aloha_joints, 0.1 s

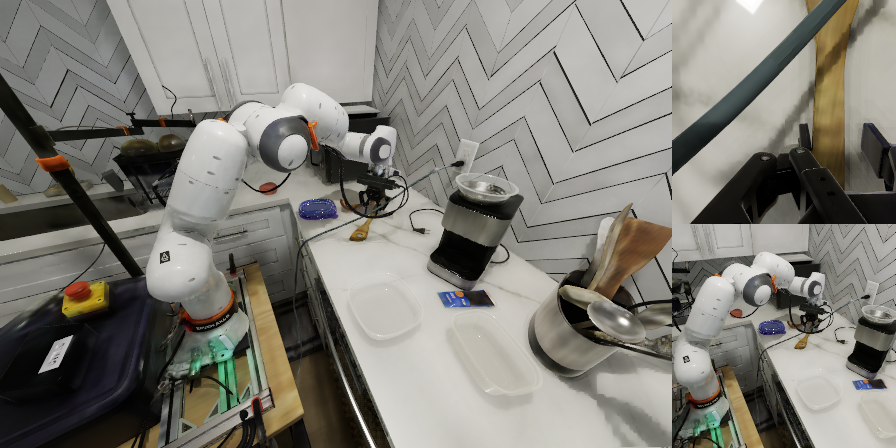R joints -1 32 18 -86 -14 106 -18, 630 135 13, -20 -13 -97, -61 79 2, 42. Camera 149 -485 508, 37 73 -58, 89 -46 -2
[-0.014, 0.560, 0.319, -1.505, -0.247, 1.852, -0.311, 0.48]

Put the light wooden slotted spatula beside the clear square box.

[-0.014, 0.558, 0.315, -1.524, -0.250, 1.891, -0.290, 0.48]
